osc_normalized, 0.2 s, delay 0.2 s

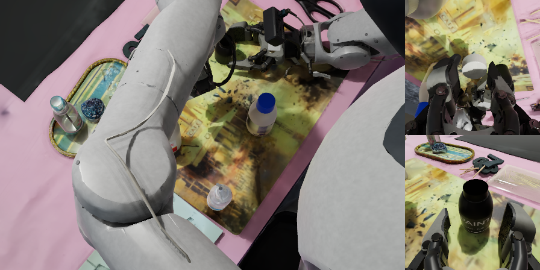R 391 -236 36, 81 58 -13, 58 -81 0, 70. L 388 -101 114, 0 0 -100, 87 -49 0, 32. Camera 146 215 988, 18 -26 -95, -82 -57 0

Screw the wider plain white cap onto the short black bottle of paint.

[0.023, 0.012, -0.004, 0.000, 0.000, 0.000, -0.17, 0.000, 0.000, 0.000, 0.000, 0.000, 0.000, 1.00]
